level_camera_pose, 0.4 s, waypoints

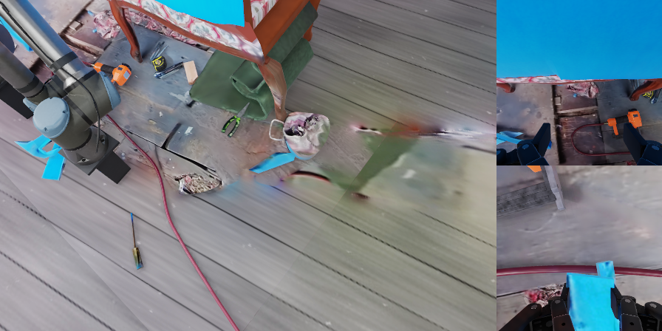R -757 1120 797, 1 100 0, 79 -1 -61, 49. L -966 539 1164, 27 89 38, 82 0 -58, 88. Camera 1188, -2 92 39, 100 3 0
R311780449501600500579499439049 L258635541527589538582500442088

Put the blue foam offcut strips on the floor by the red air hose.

R311786449501600500579499439079
